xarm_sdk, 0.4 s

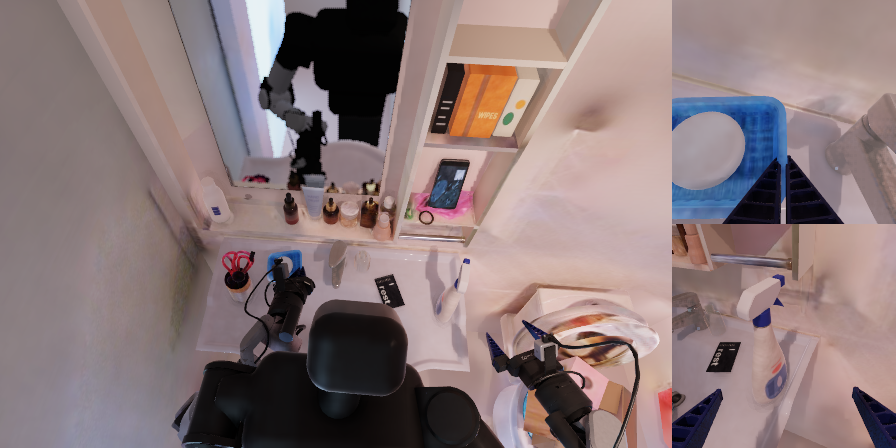R 241 -414 235, 88 38 -29, 39 -92 -1, 103. L 439 140 86, 92 -8 -38, 5 -94 33, 6. Camera -112 0 1238, 53 3 -85, 8 -100 1
right.set_servo_cartesian([241.4, -414.2, 235.2, -177.7, -73.3, 20.8])
right.set_gripper_position(850)
left.set_servo_cartesian([439.1, 140.3, 86.0, 139.1, -60.0, 39.9])
left.set_gripper_position(49)

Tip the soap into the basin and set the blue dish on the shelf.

left.set_servo_cartesian([349.2, 94.5, 125.5, 109.1, -30.2, 54.0])
left.set_gripper_position(0)
